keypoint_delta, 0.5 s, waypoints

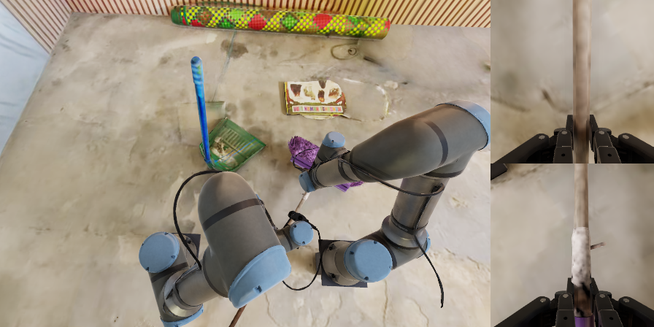R 310 1096 362, -11 95 -30, -84 8 53, 20. L 160 1107 130, -5 100 7, 85 8 -53, 20. Camera 1183, 0 92 40, 100 0 0

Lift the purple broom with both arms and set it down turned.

R440505458495501511525499486 L475503441485499512516502487
